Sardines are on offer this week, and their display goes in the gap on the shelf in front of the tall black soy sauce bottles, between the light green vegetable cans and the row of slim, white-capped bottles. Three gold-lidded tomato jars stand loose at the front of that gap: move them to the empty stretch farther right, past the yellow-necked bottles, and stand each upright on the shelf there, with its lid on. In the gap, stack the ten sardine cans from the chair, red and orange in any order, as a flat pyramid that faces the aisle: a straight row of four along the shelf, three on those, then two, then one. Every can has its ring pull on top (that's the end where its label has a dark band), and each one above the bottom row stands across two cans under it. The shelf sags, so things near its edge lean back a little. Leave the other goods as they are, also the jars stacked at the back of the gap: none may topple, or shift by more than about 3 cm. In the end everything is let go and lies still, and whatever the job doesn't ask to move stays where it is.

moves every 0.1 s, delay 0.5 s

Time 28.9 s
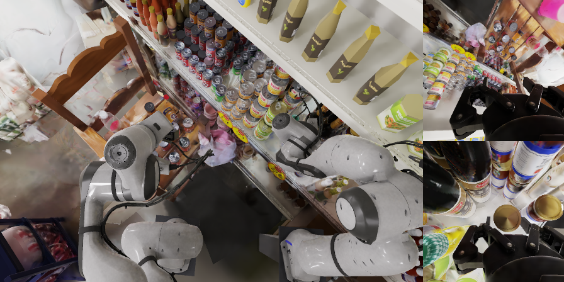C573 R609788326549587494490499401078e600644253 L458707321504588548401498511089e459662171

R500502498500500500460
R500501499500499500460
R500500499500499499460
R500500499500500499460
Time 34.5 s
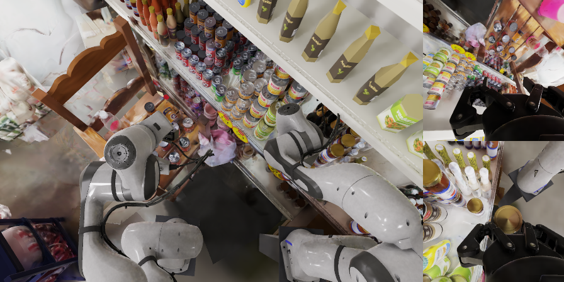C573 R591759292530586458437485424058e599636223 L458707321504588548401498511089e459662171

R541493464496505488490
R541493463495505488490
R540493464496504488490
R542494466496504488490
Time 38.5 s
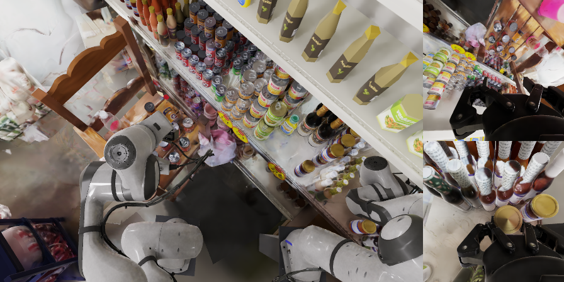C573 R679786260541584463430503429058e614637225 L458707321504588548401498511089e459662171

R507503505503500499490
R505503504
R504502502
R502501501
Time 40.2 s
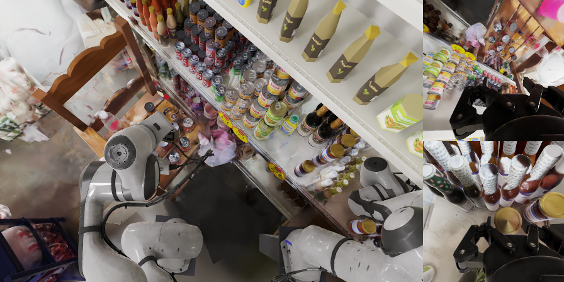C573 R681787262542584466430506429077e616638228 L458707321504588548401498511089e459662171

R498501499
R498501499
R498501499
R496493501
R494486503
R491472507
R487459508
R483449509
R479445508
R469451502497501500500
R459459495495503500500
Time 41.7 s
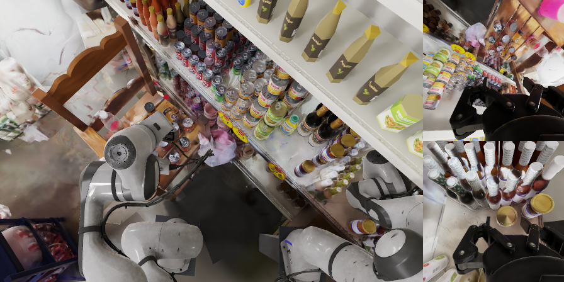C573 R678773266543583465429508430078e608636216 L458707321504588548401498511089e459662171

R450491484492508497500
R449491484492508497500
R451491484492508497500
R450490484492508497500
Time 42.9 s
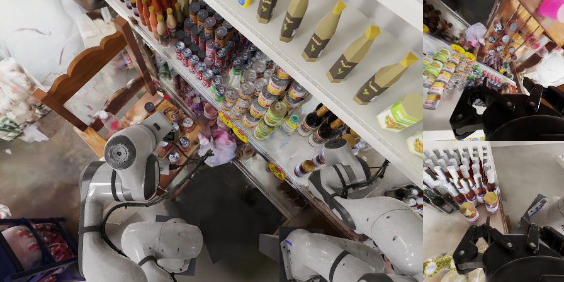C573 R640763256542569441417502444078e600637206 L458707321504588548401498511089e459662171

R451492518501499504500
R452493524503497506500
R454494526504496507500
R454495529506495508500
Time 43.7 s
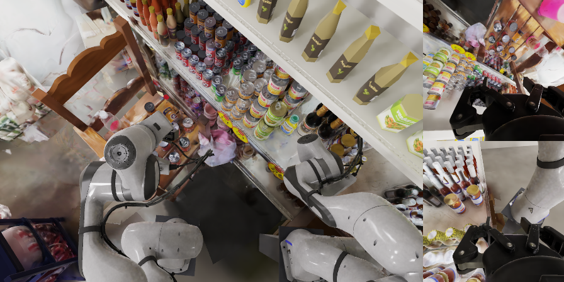C573 R616761260540571442417501445078e599637207 L458707321504588548401498511089e459662171

R463505539506494509500
R473509542503495508500
R483512544501497506500
R491515547499497505500
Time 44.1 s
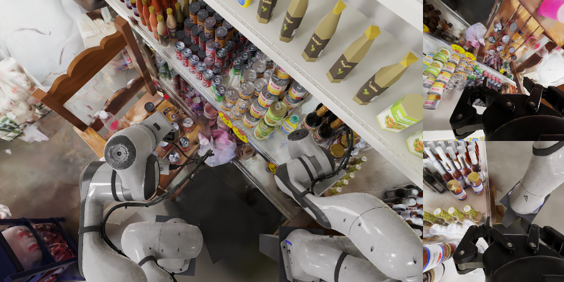C573 R606760269540578451421502439078e599637207 L458707321504588548401498511089e459662171

R502517549498498504500
R510519550497499503500
R513519548496500503500
R510516538496500503500
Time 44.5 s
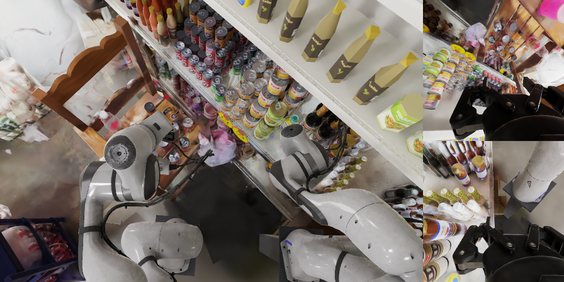C573 R600762280538583460424504435078e599637212 L458707321504588548401498511089e459662171

R508515534496499503500
R506512530497498502500
R505510528497498502500
R504509525497498502500
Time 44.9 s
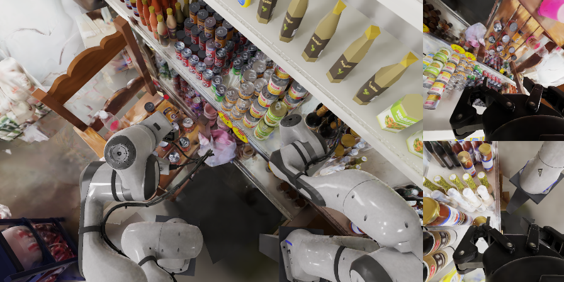C573 R601765291538584461424504435078e599636223 L458707321504588548401498511089e459662171

R503508522498498502500
R502508519498498503500
R502507517498498503500
R502507516498498503500
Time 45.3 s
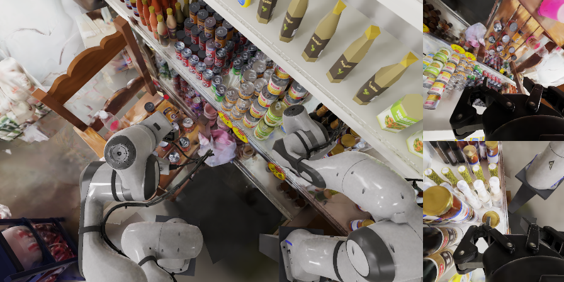C573 R606769300537583460424503435078e599638235 L458707321504588548401498511089e459662171

R502506515498498502500
R502506515498498502500
R501506512498498503500
R500505510498498503500
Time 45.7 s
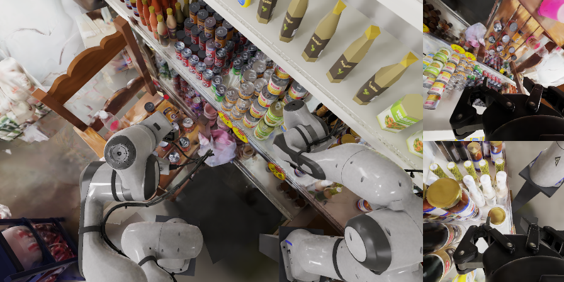C573 R607770304538583459424503436078e600639240 L458707321504588548401498511089e459662171

R499504508498498503500
R498503507498498503500
R498503506498498503500
R498503506498498502500
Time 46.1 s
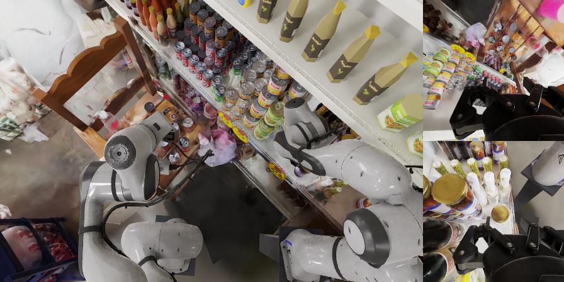C573 R608771307538583459423503436078e600640242 L458707321504588548401498511089e459662171

R498503505498499502500
R498502503
hold
hold
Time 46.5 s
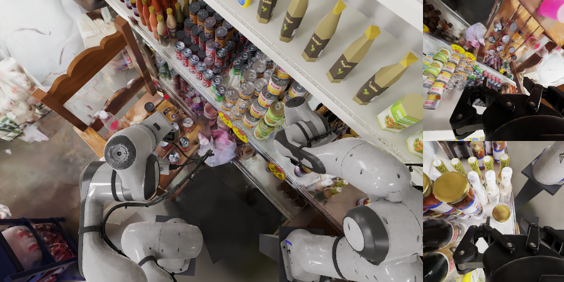C573 R608772308537583459424502436078e600640244 L458707321504588548401498511089e459662171

R499499498
R499498497
R499498497
R499498497
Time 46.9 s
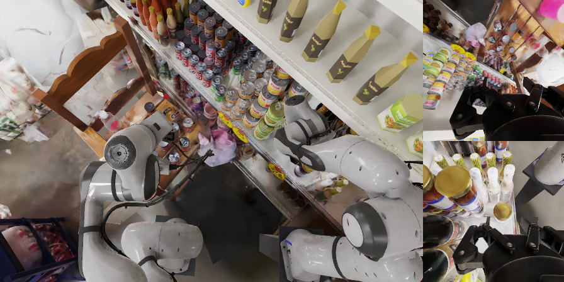C573 R608772309537583458424501434078e600640245 L458707321504588548401498511089e459662171

R499498497
R499498497
R500498498
R500498498
R500498498
R504509494
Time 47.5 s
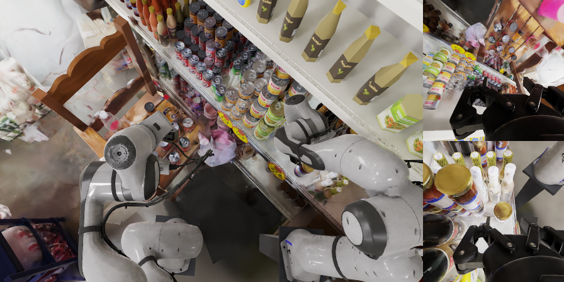C573 R608773309536583458424500434078e601641246 L458707321504588548401498511089e459662171

R507521490
R512533485
R514543484
R515543486
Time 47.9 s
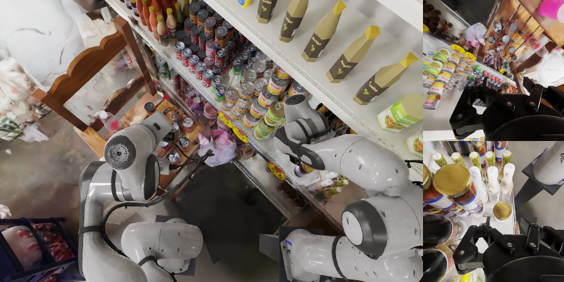C573 R608773309536583458424500435078e601641246 L458707321504588548401498511089e459662171

R515540488502498499500
R511528494503499498500
R507518499504499498500
R504511503504499498500
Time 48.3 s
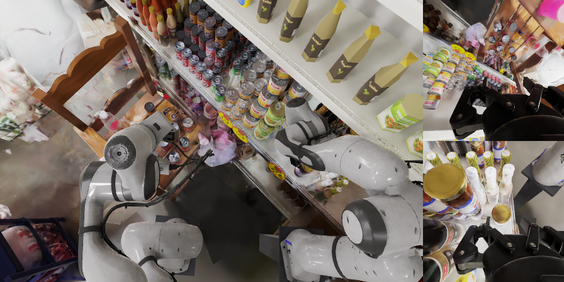C573 R609776306535583456424498436078e601641247 L458707321504588548401498511089e459662171

R502508504504499498500
R502508504504499498500
R502508504504499498500
R502507502503500498500
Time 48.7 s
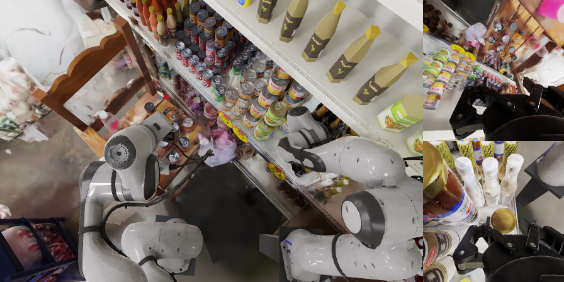C573 R613785301534582455424496435078e602642250 L458707321504588548401498511089e459662171

R501505500
R500503500
hold
R500500501500500500460
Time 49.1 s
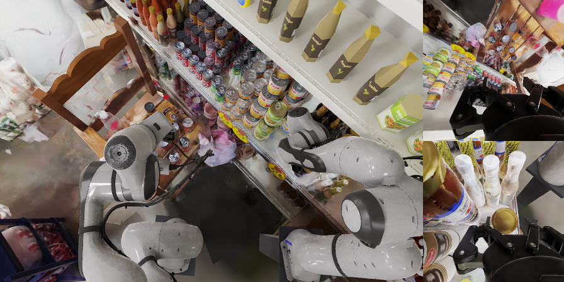C573 R613786302535583457424498435078e602642251 L458707321504588548401498511089e459662171

R500500501500500500460
R500500501500500500460
R500499501500500500460
R499500500500500500460
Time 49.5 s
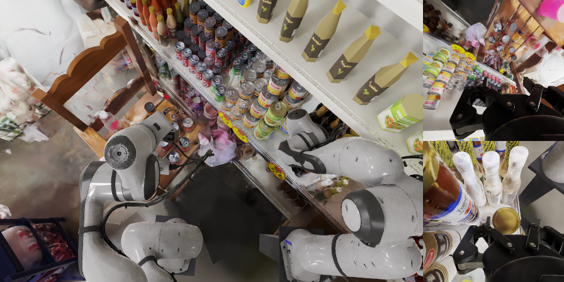C573 R613787302536583458424500435078e602643251 L458707321504588548401498511089e459662171

R499500500500500500460
R499500500500500500460
hold
hold
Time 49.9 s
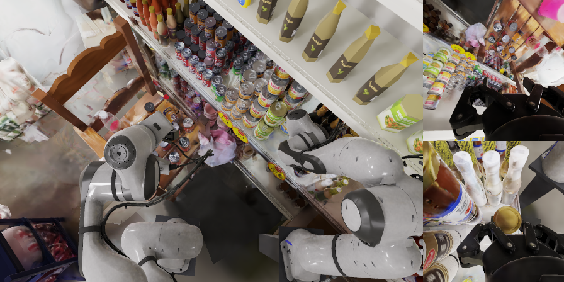C573 R614788302536583458424500435059e602643251 L458707321504588548401498511089e459662171

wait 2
R499494500
R499488500
R500479500
R500469500
R500459500
R500452498
R499459496
R499468495
R498478494497499502490
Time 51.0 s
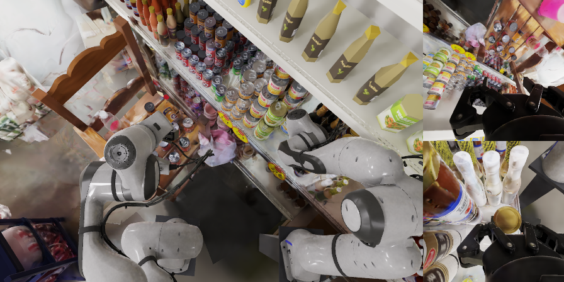C573 R613787302536584459424501435059e602642250 L458707321504588548401498511089e459662171

R498484493497499502490
R498486493496499502490
R498487493496499502490
R499487495497499502490
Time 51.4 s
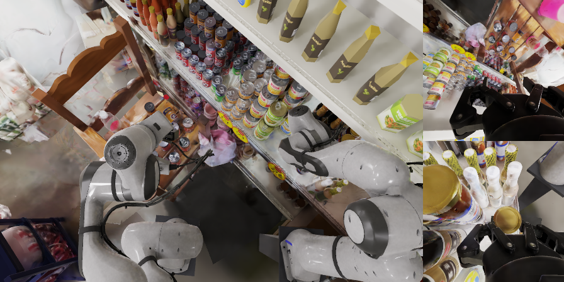C573 R614780304537584460424503435059e602640245 L458707321504588548401498511089e459662171

R499490498
R499493500
R500497501
hold
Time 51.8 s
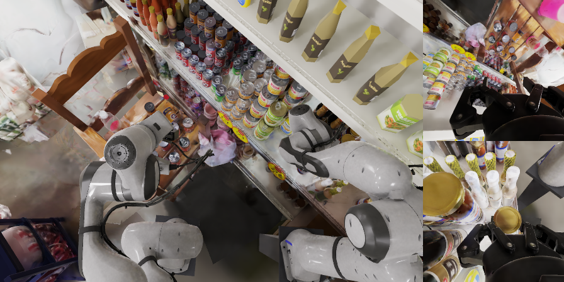C573 R614777302537583459424502435059e601640243 L458707321504588548401498511089e459662171

R500502501
R500503501
R500503501
R500503501
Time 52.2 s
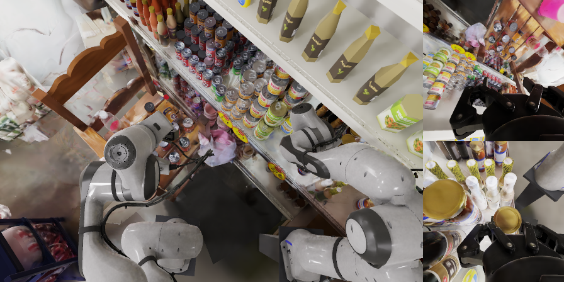C573 R613774302536583458424500435059e601639241 L458707321504588548401498511089e459662171

R500503501
R500503501
R500502501
R500502501
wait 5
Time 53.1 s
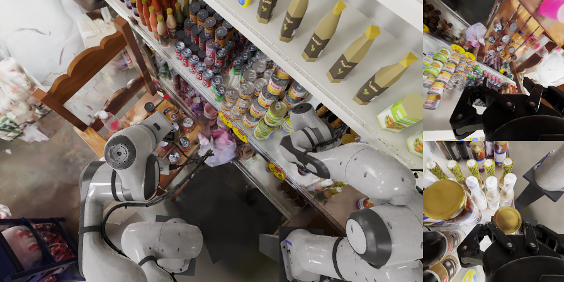C573 R613775302536583458424499434059e601639241 L458707321504588548401498511089e459662171

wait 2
R493492491
R487484482501500500490
R480476472 L499504503499501500487
R476469464503499500490 L498509506497502501487
R476466460503499499490 L498512509496503501491
R481465455503500498490 L495521516493506501500
R485466452502501498490 L493528522492509502500
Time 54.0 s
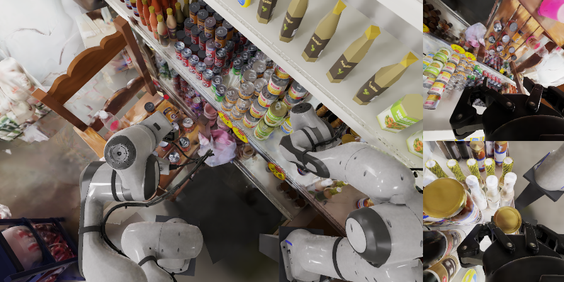C573 R613775302536583457424499434059e601639241 L458707321504588548401498511089e459662171

R489469452502502498490 L492531526491510502500
R503476453500504496490 L490536530489511502500
R515482454498505494490 L488538531488511503500
R524488454495507493490 L486540532488512503500
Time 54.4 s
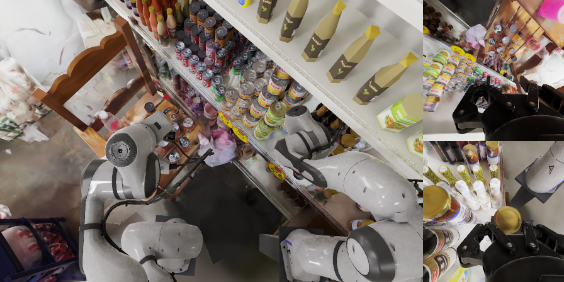C573 R604767294536583457425498434059e600637230 L458710322504589545401498512076e459659174

R521493465496506495490 L488531527491509503500
R526496468496507494490 L487532525492509503500
R532497469495508494490 L485533524492509504500
R538497467493509492490 L482538524491510504500
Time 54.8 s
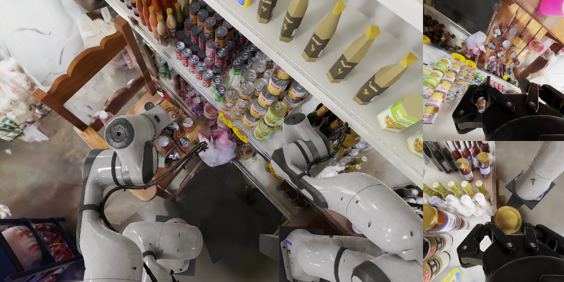C573 R602760283537582456424499435059e599636218 L456718327507593537402499520076e457652183

R534497474495507493490 L485530520493508503500
R535498474495507492490 L483532520493508503500
R536498472495506492490 L482534520493508503500
R541498469494507491490 L480539520493509503500
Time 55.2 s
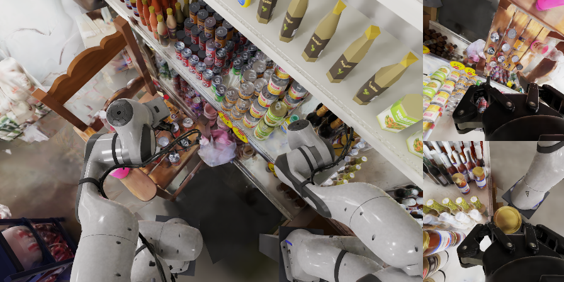C573 R607758274538577449421498439059e599637212 L453729333508596527404500528076e455643198

R534499474495506493490 L484531517494507502500
R535502477497505494490 L483533516494507501500
R537505479499504496490 L482535516494507501500
R542508479501504496490 L480539516494508500500
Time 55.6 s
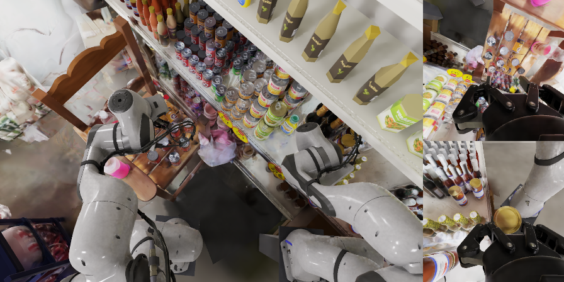C573 R615758266538571441417498445059e600637212 L449739337508598518406501534077e454639212

R534508483502503497490 L484531514496506500500
R534513488505501500490 L483533514496506500500
R535516491508499502490 L482535514495506500500
R540519493510498503490 L480539514495506500500
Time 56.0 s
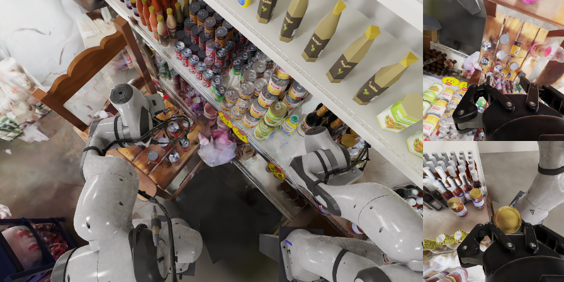C573 R625758259537566434413499450059e600636212 L443750341506599510409501541076e455637226

R532515492508498503490 L483532513496505500500
R532516492509498504490 L482534513496505501500
R533517494510497504490 L481536513495506501500
R537520494511497505490 L478540514495506501500
